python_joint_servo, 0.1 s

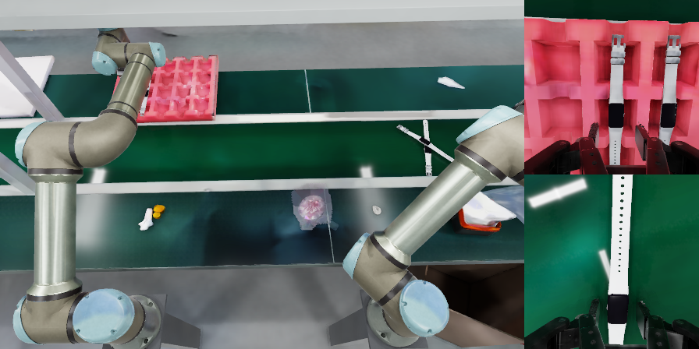R joints 39 -41 73 -135 -83 -30, 639 -901 20, 24 -9 -97, 33 94 0, 45. L joints 89 -29 36 -105 -90 -2, 900 486 95, 14 1 -99, -2 100 0, 45. Camera -99 -4 1026, 51 0 -86, -2 -100 -1
right.servo_j([0.680, -0.719, 1.265, -2.353, -1.447, -0.531])
right.gripper.move(0.045)
left.servo_j([1.548, -0.514, 0.628, -1.836, -1.571, -0.028])
left.gripper.move(0.045)

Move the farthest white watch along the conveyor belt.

right.servo_j([0.680, -0.717, 1.263, -2.347, -1.445, -0.530])
right.gripper.move(0.004)
